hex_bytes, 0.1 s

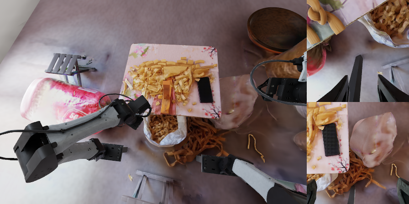R 382 408 176, 7 87 48, 99 -1 -12, 98. L -143 679 133, -6 100 8, 82 9 -57, 37. Camera 731, -5 94 33, 100 5 0

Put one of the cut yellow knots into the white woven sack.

8008008008008008000008417AD80F7F67E87B59F0
